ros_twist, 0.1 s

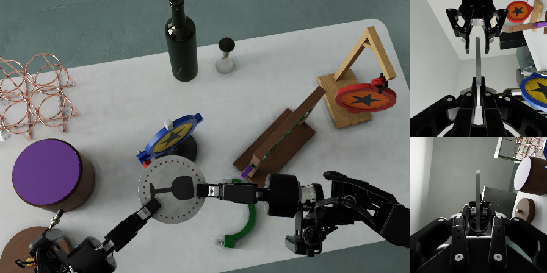R 323 21 298, 20 98 3, 19 -1 -98, 35. L 308 111 292, 55 -83 11, 19 0 -98, 7. Camera 202 34 1011, 29 -4 -96, -14 -99 0

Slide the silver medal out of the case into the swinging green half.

right_twist: {linear: {x: 0.004, y: 0.010, z: 0.005}, angular: {x: 0.00, y: 0.00, z: 0.00}}
right_gripper: {position: 0.036}
left_twist: {linear: {x: 0.000, y: 0.000, z: 0.000}, angular: {x: 0.00, y: 0.00, z: 0.00}}
left_gripper: {position: 0.000}
